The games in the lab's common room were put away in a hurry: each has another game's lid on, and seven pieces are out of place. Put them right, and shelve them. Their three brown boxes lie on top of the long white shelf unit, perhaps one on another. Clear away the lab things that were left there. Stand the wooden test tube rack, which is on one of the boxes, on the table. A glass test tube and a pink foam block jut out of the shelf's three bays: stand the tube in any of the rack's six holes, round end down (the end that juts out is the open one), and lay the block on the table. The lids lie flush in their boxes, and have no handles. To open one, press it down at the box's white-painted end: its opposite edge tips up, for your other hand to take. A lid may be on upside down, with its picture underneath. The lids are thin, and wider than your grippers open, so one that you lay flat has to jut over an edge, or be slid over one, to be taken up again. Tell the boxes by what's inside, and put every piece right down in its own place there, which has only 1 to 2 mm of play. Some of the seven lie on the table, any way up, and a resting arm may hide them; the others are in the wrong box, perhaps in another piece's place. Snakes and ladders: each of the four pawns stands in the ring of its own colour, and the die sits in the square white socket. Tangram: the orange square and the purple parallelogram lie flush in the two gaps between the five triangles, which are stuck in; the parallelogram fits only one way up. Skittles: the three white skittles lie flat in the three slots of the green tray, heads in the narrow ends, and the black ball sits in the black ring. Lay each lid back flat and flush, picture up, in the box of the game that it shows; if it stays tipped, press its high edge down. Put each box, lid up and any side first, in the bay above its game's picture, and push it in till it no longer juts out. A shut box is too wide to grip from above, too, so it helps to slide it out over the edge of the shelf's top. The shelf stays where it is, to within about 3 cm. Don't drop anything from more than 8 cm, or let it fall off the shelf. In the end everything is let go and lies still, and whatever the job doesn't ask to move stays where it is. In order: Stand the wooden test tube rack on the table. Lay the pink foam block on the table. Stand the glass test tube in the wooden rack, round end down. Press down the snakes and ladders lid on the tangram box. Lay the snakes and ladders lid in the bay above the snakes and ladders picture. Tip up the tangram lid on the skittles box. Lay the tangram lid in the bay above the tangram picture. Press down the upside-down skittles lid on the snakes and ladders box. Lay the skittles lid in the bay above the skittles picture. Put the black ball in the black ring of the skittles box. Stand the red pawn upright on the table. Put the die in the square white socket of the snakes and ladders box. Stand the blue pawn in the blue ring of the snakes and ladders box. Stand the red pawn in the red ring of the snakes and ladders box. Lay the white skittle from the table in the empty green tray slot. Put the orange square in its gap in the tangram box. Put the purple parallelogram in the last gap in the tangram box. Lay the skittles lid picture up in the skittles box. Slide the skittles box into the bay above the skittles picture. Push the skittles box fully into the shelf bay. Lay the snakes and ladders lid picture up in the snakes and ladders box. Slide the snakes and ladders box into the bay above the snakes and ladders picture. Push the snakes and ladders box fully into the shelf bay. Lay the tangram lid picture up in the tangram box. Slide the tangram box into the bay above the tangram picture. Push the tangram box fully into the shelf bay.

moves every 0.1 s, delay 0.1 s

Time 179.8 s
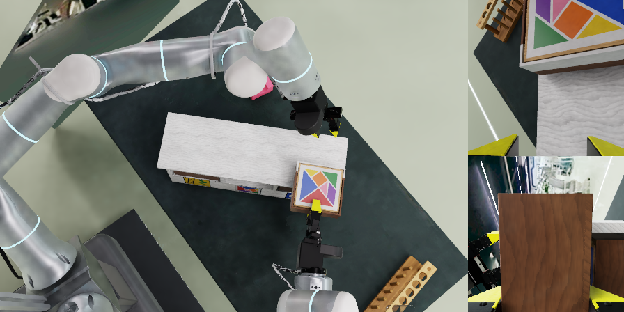C573 R553835313515500599501600500046e504747175 L562822363543584467414550513043e409779386

R486499451
R478503461
R458512481
R445519496
R436524504500498502490
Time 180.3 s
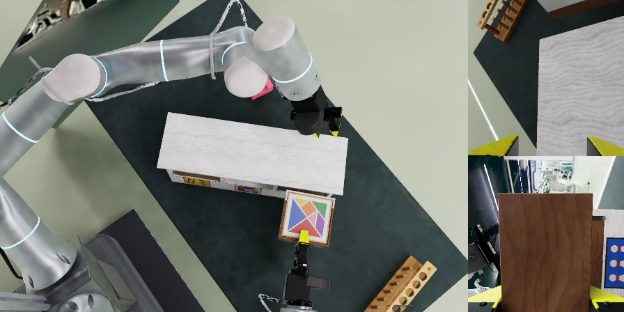C573 R539839299517499599502600500046e500746161 L562822363543584467414550513043e409779386

R435524505500497502490
R436525505500498502490
R436525505499498503490
R442524506499498503490
R449520507500498502490
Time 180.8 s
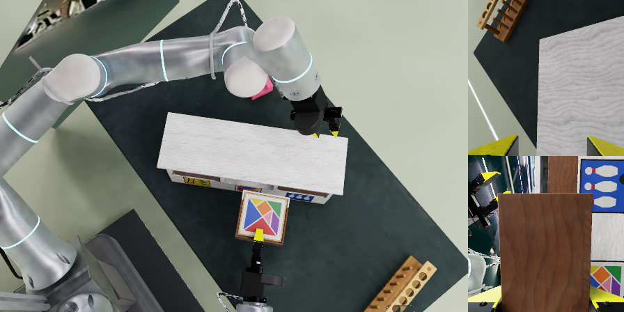C573 R509850302515499599502600501046e503748166 L562822363543584467414550513043e409779386

R469513509
R486507511
R498500513
R501498515
R501497516e501496516
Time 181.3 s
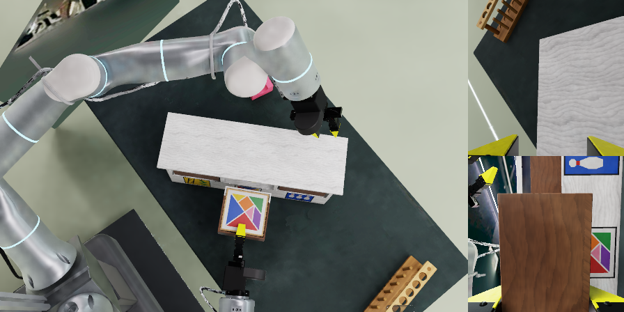C573 R504853307514500599499600500046e506750173 L562822363543584467414550513043e409779386

R500497516
R501498522
R503499528
R503499535
R502499540
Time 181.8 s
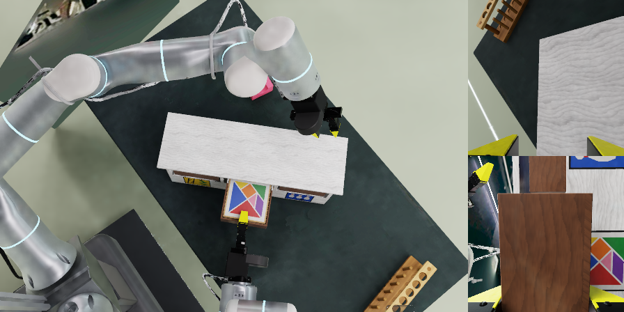C573 R506853317515500599499600500046e508750183 L562822363543584467414550513043e409779386

R502498543
R501499544
R500500531
R499502518
R499502507500499499514
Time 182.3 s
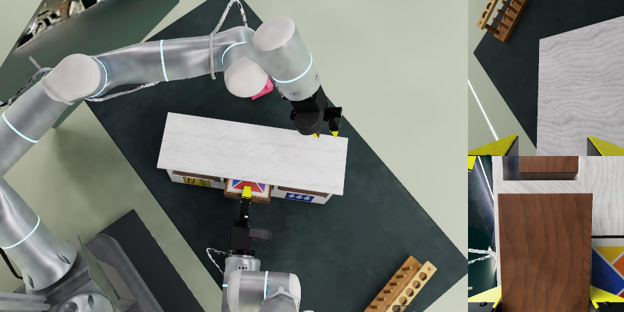C573 R508854333514500599500600500046e510751196 L562822363543584467414550513043e409779386

R499500503500499500513
R499499501500499500511
R499499501
R499499501
R499499501
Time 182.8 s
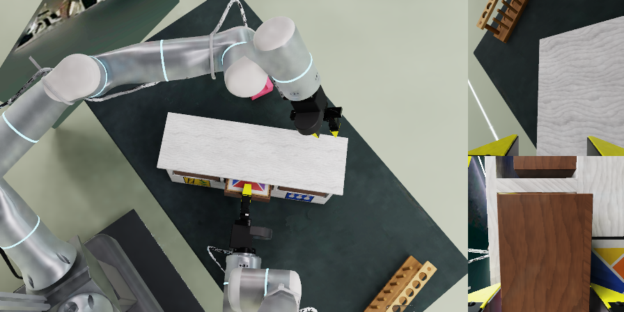C573 R508853333513499599500600501058e510751195 L562822363543584467414550513043e409779386

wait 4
R499500489500501500500
R499500479
R499501473499503501500
R502502473499504501500
R501501484500502501460
R503501494500501500460
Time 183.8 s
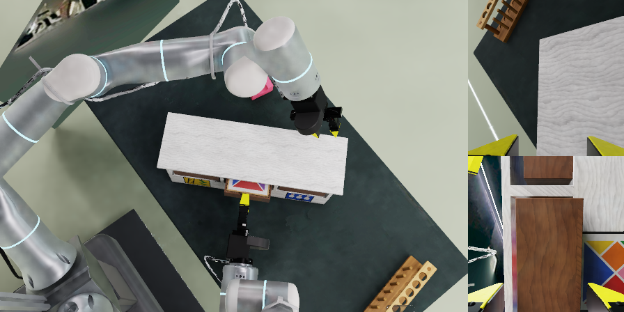C573 R507853325515500599500600500034e509750190 L562822363543584467414550513043e409779386

R502501498500501500472
R502501498500501500491
R503501505
R503501512
R503501518
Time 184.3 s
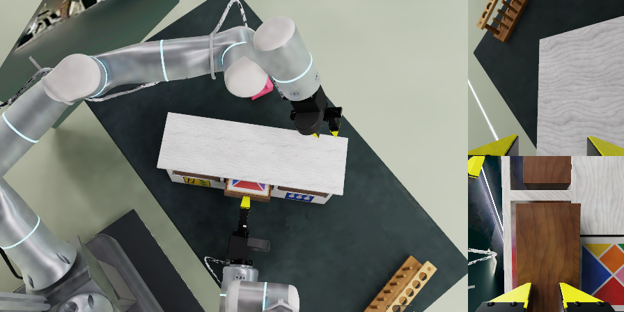C573 R508853327516500599500600500016e510751192 L562822363543584467414550513043e409779386

R502500521
R502500522
R502500522
R501500515
R500499509
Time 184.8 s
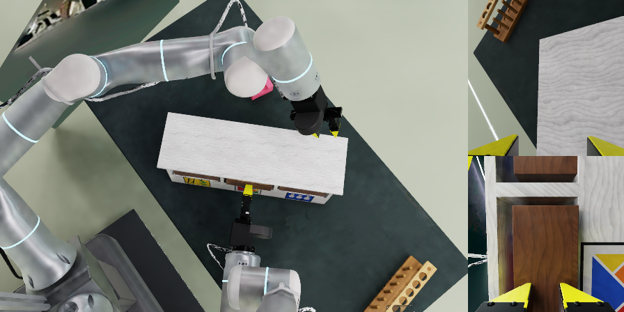C573 R509853336516500599500600500016e510752198 L562822363543584467414550513043e409779386

R500500504
R500499502
hold
hold
R499499490500500500534
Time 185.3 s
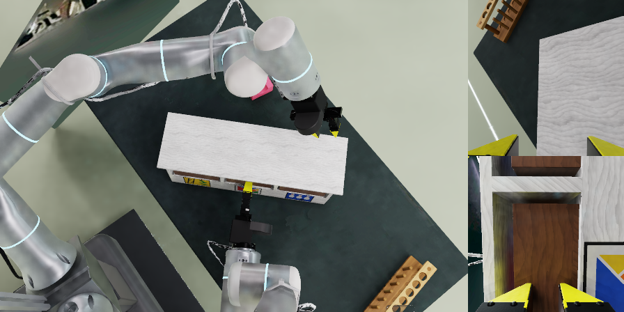C573 R509853337516500599500600500022e510751197 L562822363543584467414550513043e409779386

R497499480500500500534
R495502464499500501522
R495503455499501501505
R498492449
R497484445
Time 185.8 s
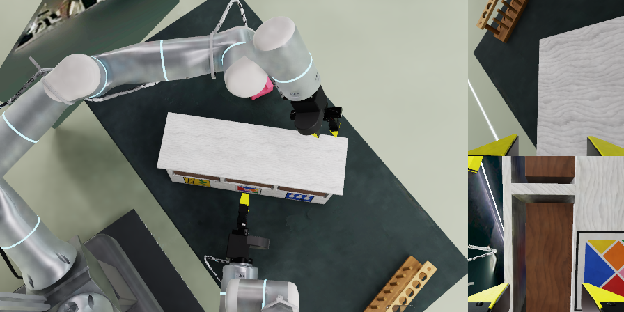C573 R505852322514500599501600500050e508750187 L562822363543584467414550513043e409779386

R499486458
R501490473
R501497487
R501500493
R501502497
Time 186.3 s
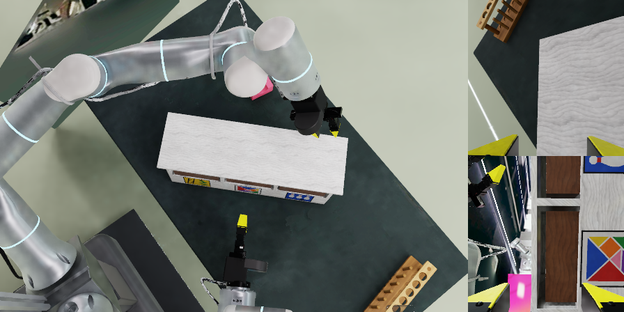C573 R505848310516500599501600500050e505747173 L562822363543584467414550513043e409779386

R501502497
R500502497
R500502497
R500502498
hold
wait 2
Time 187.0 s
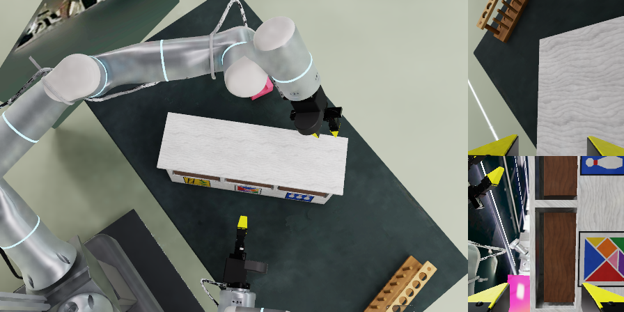C573 R505848310516500599500600500050e504747173 L562822363543584467414550513043e409779386

hold
hold
hold
hold
hold
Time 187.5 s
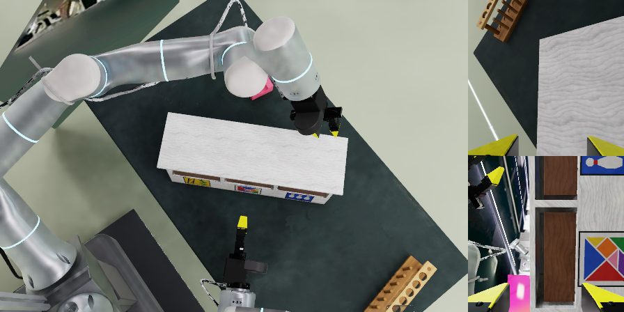C573 R505848310516500599500600500050e504747172 L562822363543584467414550513043e409779386

hold
hold
hold
hold
hold
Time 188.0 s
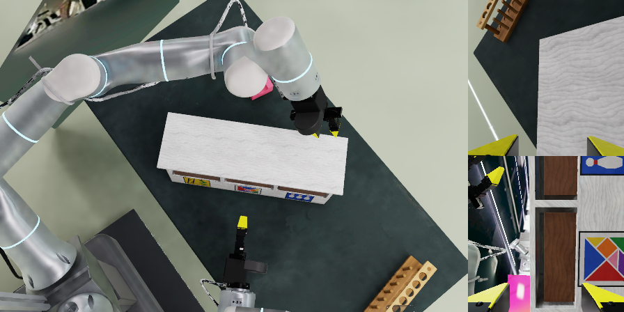C573 R505848310516500599500600500050e504747172 L562822363543584467414550513043e409779386

done
